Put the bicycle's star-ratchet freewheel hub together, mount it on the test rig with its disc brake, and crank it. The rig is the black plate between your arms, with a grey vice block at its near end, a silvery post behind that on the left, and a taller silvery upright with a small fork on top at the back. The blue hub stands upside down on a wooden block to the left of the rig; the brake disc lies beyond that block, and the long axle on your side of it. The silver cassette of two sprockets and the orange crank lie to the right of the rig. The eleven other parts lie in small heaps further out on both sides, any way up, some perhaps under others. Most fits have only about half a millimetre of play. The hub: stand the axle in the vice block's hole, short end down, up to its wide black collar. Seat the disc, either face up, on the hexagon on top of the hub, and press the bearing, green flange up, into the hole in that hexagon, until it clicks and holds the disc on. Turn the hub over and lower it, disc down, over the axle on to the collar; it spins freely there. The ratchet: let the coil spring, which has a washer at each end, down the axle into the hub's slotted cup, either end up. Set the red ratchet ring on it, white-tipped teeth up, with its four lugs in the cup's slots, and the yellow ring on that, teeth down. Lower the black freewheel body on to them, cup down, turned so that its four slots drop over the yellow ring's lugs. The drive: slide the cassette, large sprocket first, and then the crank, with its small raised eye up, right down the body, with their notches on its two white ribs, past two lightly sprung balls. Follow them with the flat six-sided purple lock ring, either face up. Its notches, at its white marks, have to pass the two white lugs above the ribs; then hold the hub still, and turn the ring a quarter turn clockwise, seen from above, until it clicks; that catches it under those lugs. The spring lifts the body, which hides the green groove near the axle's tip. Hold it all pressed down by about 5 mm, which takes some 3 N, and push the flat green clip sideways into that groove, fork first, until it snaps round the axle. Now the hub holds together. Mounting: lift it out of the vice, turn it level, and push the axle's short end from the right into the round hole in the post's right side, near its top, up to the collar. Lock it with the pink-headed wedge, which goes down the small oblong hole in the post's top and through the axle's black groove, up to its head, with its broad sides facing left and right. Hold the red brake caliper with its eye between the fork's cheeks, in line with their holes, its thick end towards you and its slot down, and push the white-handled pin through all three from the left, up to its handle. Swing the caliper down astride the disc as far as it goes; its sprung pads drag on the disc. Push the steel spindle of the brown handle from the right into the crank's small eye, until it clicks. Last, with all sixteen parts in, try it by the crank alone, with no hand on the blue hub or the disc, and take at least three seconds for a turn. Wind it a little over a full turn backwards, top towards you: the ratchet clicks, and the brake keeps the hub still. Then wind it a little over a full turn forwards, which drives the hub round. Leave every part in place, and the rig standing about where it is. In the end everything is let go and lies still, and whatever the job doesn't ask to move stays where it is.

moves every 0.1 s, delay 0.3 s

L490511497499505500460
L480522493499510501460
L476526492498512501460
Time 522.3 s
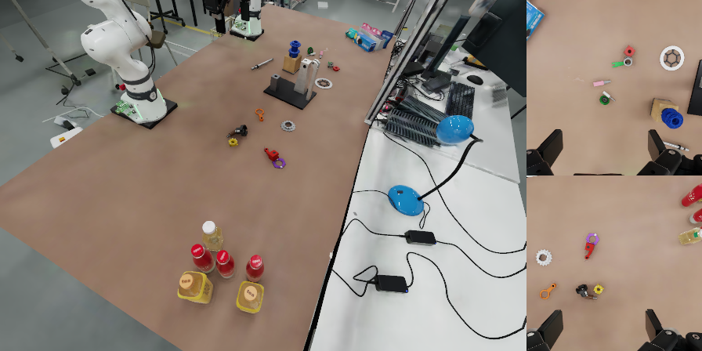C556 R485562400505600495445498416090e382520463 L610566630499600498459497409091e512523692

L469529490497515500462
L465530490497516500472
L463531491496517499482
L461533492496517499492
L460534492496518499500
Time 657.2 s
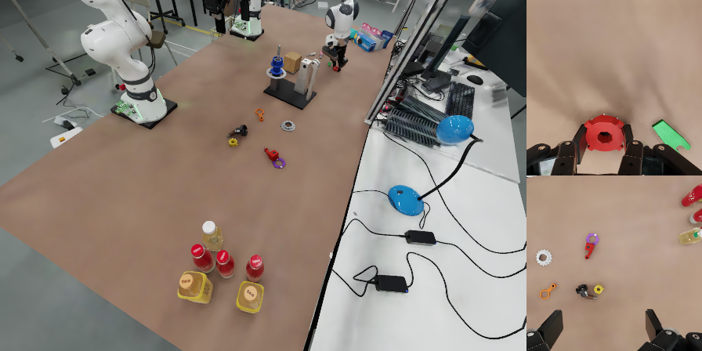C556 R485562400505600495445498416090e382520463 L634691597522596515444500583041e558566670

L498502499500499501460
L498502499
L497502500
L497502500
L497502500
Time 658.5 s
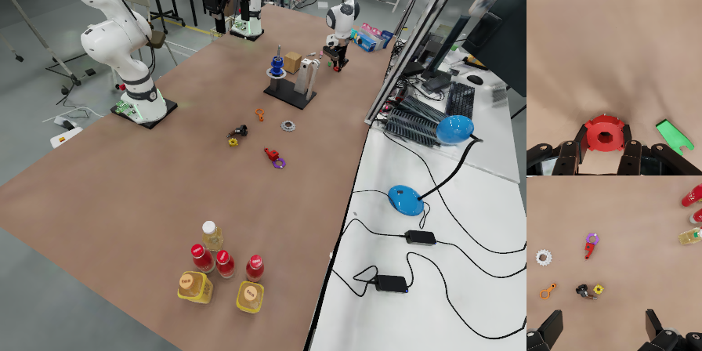C556 R485562400505600495445498416090e382520463 L634691597522596515444500583040e558567670

L498502501
L498502501
L498502501
L498502501
L498502501
R504505514504503502471 L497491500499500500490
R509510528509506503471 L496480500498500499490
R513514541513509505474 L495470500
R512512534511507504485 L498469502
R514511535511508505495 L494463503496500495490
R514510538513509506500 L488458502494500493490
R516511544515510507500 L481455501491499491490
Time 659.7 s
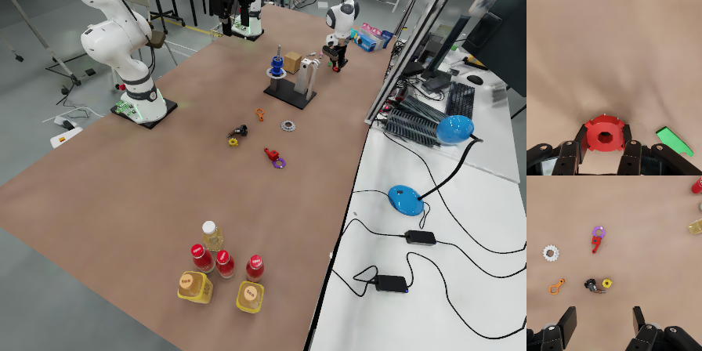C556 R486564407503600501442503419063e383520463 L632691595520597513443501582040e558566670

R513507534511508505500 L485460504493499491490
R514508534511508506500 L480461504493499490490
R514509537512509507500 L476461502492499489490
R516510544514510508500 L471460499490499488490
R513507534511508507500 L477465504492499490490
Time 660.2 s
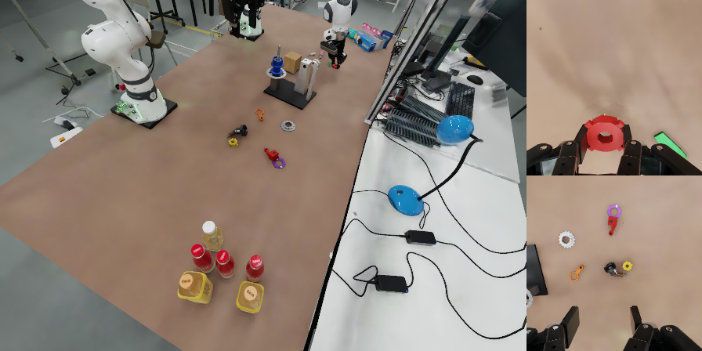C556 R490570420498599515435510425060e388521462 L628683591523597505442509581040e555559672

R514508535511508508500 L474463504491499489490
R514508537512509508500 L472461502490499488490
R516509544514510509500 L467458499488499488490
R513506534511508508500 L475464504491499490490
R513507535511508509500 L473462503490498489490
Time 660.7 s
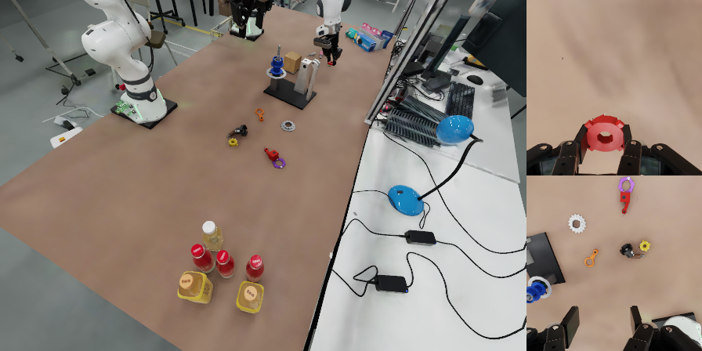C556 R495574432492595529427514433060e393522460 L618677586530595494442523578040e549550675

R513508537511508510500 L471460501489498489490
R515509543513509511500 L465458497487498488490
R512506534510507508500 L472463501490499490490
R513507535510507509500 L470461501489499491490
R513507537511508510500 L469460499487499491490
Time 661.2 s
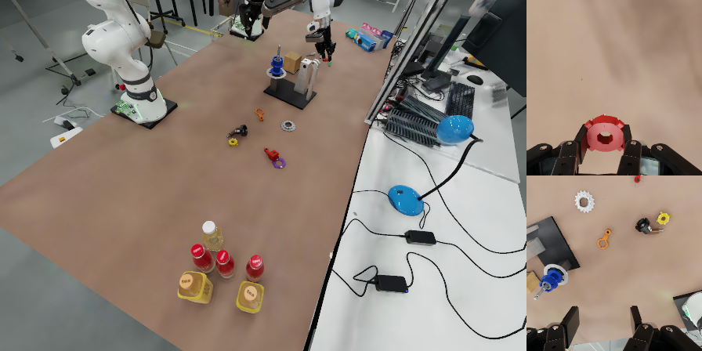C556 R499579446487589543420516443060e398524458 L607670581538591482443538573040e541542676

R514508544513509512500 L465458497485499491490
R511506534510506510500 L471464501489499492490
R512508535510506511500 L468463499488499493490
R512508537511507512500 L466461498487499493490
R514508543512508513500 L461460496485499493490
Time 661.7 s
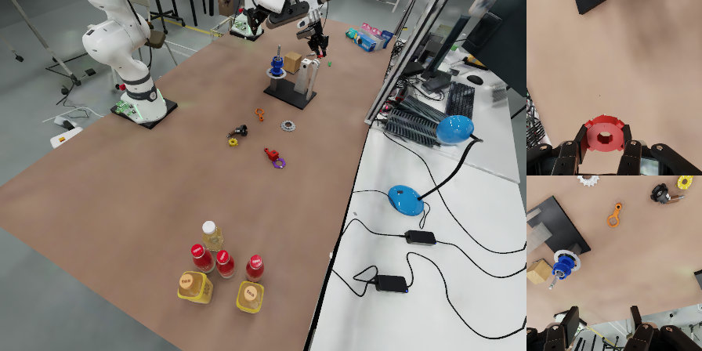C556 R504583459483582555414515452060e404526457 L596662576546584470446553566040e532536675

R511505533509506511500 L469465500488500494490
R512507535510505512500 L467464500488500494490
R513507538510506512500 L466464499487500494490
R515508543512507514500 L462462498485499493490
R512505533509505511500 L469468501489499494490
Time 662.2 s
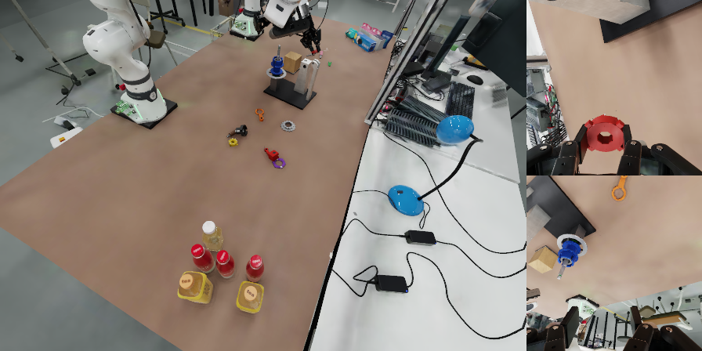C556 R508588472478572566409510459060e409529456 L585654571551575458449566556040e524531675

R513507534509505512500 L467466501488500493490
R514507536510506513500 L466465501487500493490
R517508542511506514500 L463463500485500493490
R514506533509505512500 L470469503489500494490
R516508534509505512500 L468468503488501494490
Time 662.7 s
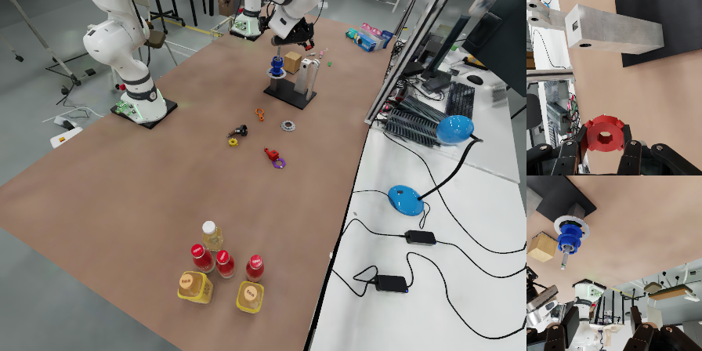C556 R511592485474561575406503465060e415532456 L574646566555565448452576545040e517528677

R518508536509505513500 L468467503487501494490
R520509541510506514500 L464465501485501493490
R517507533508504511500 L471470504489501494490
R518509534508504512500 L468469503488502494490
R520509536509504514500 L468467502487502494490
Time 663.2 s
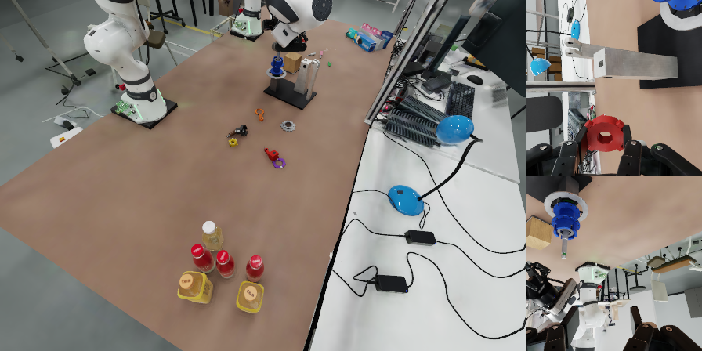C556 R515596498470547583405493469060e422536455 L562638560558554438456584532040e508525679

R522509542510505515500 L464465500485502494490
R519508533507504512500 L471471503488502495490
R518509535508503513500 L469471503488503495490
R518508537508503514500 L469469502486503494490
R520509542510504515500 L465467500485503494490
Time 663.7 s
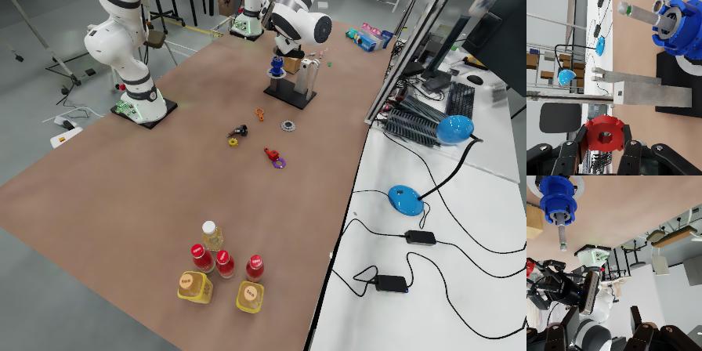C556 R519601511467532589406483471060e429542455 L550630555560541431461590519040e501523681

R517507533507503512500 L471473503488503495490
R511507535506502511500 L470472502488503495490
R505504538505502511500 L470470501487503495490
R502502542505502510500 L468469500485503495490
R501501536504502509500 L472474502488503496490
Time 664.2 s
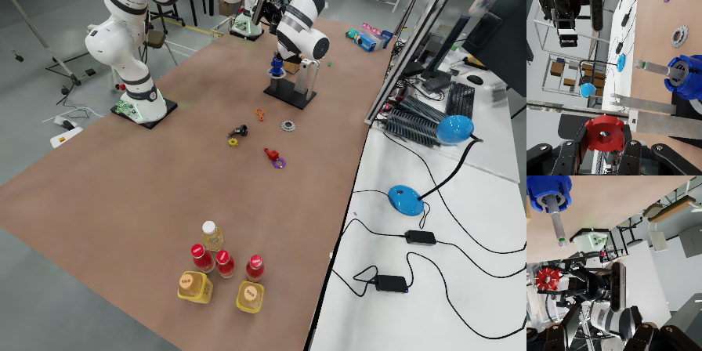C556 R522605524465518592408473470060e436549457 L538622551560527424465593505040e496522683

R501501524502502506500 L475477504489503496490
R502500512501503505500 L480479504491503497490
R503498504500503504500 L483481505492502497490
R503497501500503504500 L485483505493502497490
R503498501500503503500 L487485505494502497490
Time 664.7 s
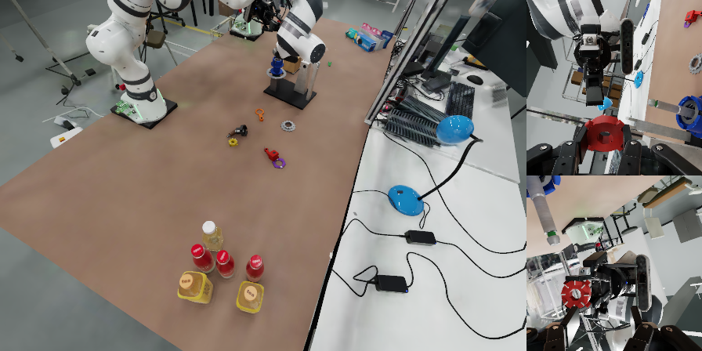C556 R522607536463510592411468468060e439552459 L528614547558513420469595492040e493522683

R503498501500503503500 L489488506494502498490
R502498501500502503500 L491490506495502499490
L492492506496502499490
L492492505496502498490
L491492505496502498490
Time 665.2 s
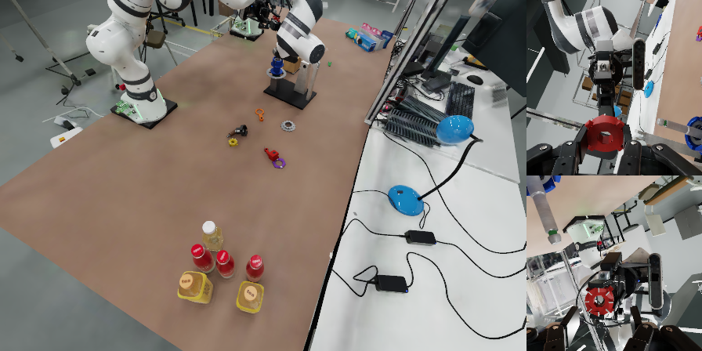C556 R523607537465509593411466470060e439552459 L522610545557505418470594485040e492522683

L493494506497502498490
L495496507
L498497507
L499497508
L499497508
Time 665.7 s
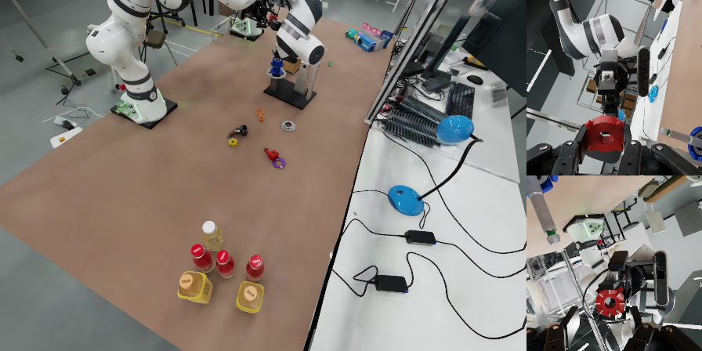C556 R523607537465508593411465470060e439552459 L520608545557502418471594482040e492522682

L499496507
L499495506
L500493504
L500494503
L501496501
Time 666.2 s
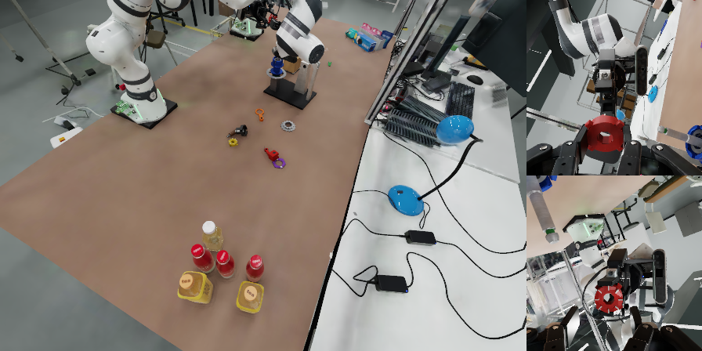C556 R523606537465509593411465470060e439552459 L519609546557501418471594482040e492522683

hold
L501502499
L500503499
L500504498
L499503498
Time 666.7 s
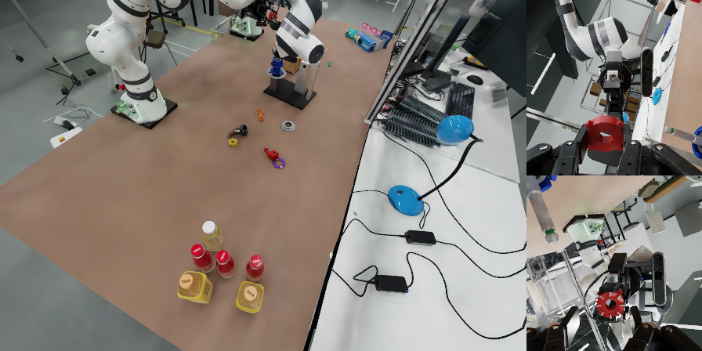C556 R523606537465509593411465470060e439552459 L519606547556499417473594481040e490522685

L499503498
L500502498
L500502498
L500501498
L500501498
L500501498
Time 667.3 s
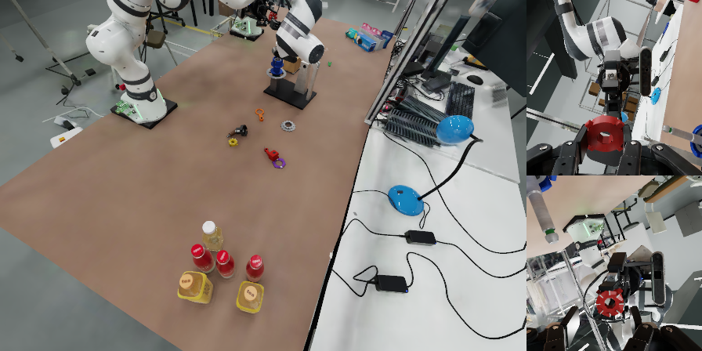C556 R523606537465509593411465470060e439552459 L519607547556500417472594481040e490522685

R496499509500501498500 L500501498
R492497516501501497500 L500501498
R491496519501501496500 L500501498
R489497520501501497500
R491500518500501497500
R492501516
R493502514
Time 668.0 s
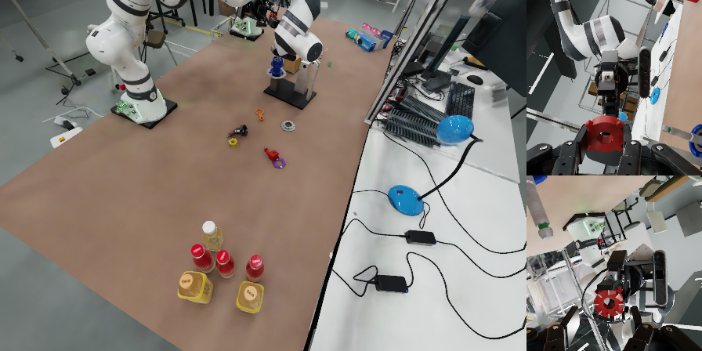C556 R521605540466509594411466471060e438551460 L519607547556500417472594481040e490522685

R494502512
R495501511
R496501510
R497501510
R497501510
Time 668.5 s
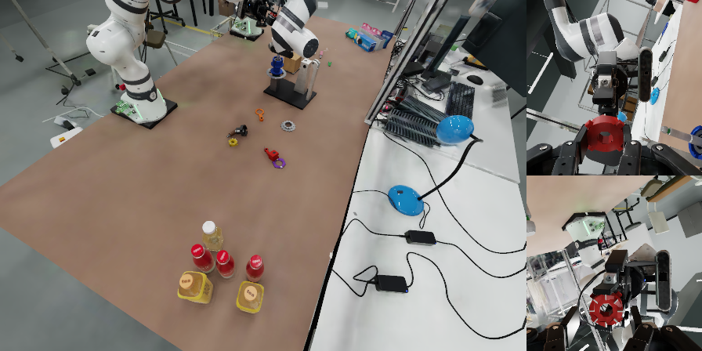C556 R519606545466509594410466471060e436548462 L519607546556500417472594481040e490522684

R497500508
R498500506
R499500504
R499500503
R499500503
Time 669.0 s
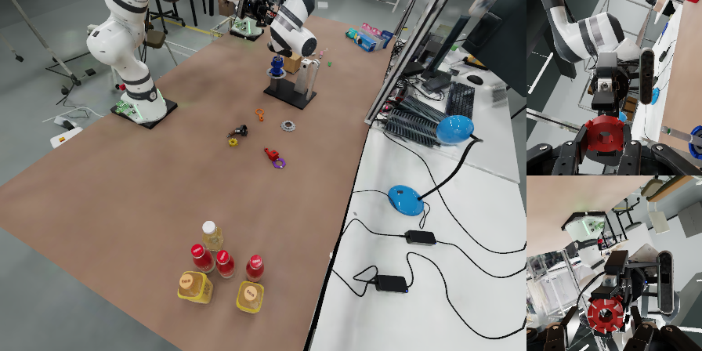C556 R518606548467509594410466471060e436548463 L519607546556500417472594481040e490522684

R499499503
R500500502
R500500501
hold
hold
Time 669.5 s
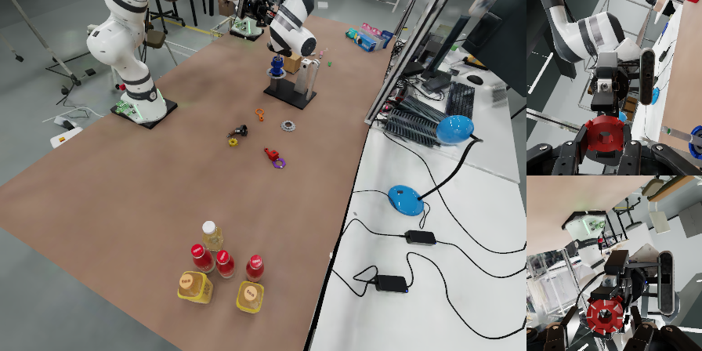C556 R518606549467509594410467471060e435547463 L519607546556500417472594481040e491522684

hold
hold
hold
hold
hold
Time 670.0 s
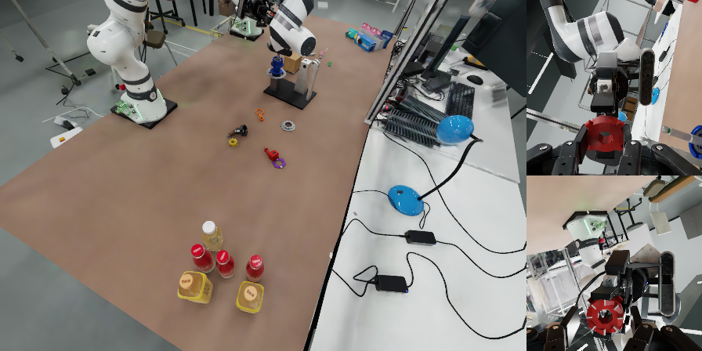C556 R518606549467510594410468472060e435547463 L519607546556500417472594482040e491522684

R499500499
R499501498501500501500
R499501498
hold
R499500499501500500460
R499499499501500500460
R500499499501500500460
R500499499501500500460
R500499499500500500460
